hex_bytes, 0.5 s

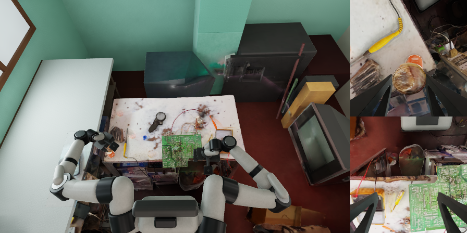R 135 1078 396, -1 100 2, -100 -1 2, 89. L -430 1136 498, 12 99 -7, -52 0 -85, 49. Camera 1239, -2 85 53, 100 3 0

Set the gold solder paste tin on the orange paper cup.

80080080080080080002F7578577FD7FE80F845EBE
